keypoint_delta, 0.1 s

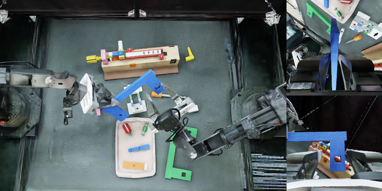R 49 759 208, -51 12 85, 77 -37 51, 50. L -80 793 185, 76 63 -17, -26 54 80, 12. Camera 993, 1 97 25, 100 -1 0

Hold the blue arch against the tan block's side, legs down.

R504473479511522503519515504 L501497500504493490497506509
